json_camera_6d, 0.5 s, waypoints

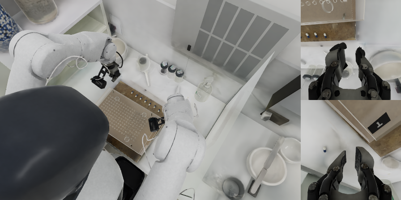R 109 131 991, -4 42 91, -19 -89 41, 18. L -200 -128 1002, 0 42 91, -81 -53 25, 19. Camera 999, 0 -41 -91
{"right": {"position": [0.109, 0.131, 0.991], "rotation": [-0.981, 0.156, -0.112, -0.188, -0.894, 0.407], "gripper": 0.018}, "left": {"position": [-0.200, -0.128, 1.002], "rotation": [-0.590, 0.733, -0.338, -0.807, -0.534, 0.251], "gripper": 0.019}}

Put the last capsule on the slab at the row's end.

{"right": {"position": [0.152, 0.194, 0.966], "rotation": [-1.000, 0.001, -0.001, -0.001, -0.911, 0.413], "gripper": 0.019}, "left": {"position": [-0.200, -0.128, 1.002], "rotation": [-0.590, 0.733, -0.339, -0.807, -0.534, 0.251], "gripper": 0.019}}
